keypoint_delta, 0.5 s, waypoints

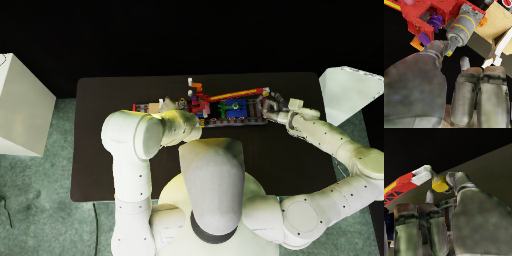R 305 1145 536, -19 18 97, 95 -23 22, 35, tips -34 -74 201, -29 -115 200, -15 -76 99, 4 -80 92, 22 -87 79. L -68 1097 468, 29 86 42, -91 12 39, 28, tips -34 86 195, -32 121 194, -12 79 97, 5 80 91, 24 86 80. Camera 1301, -1 95 32, 100 1 0

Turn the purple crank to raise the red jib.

R485443439493499498501497501t500500500i500500500m500500500r500500500 L501478509506503497505507476t500500500i500499500m500500500
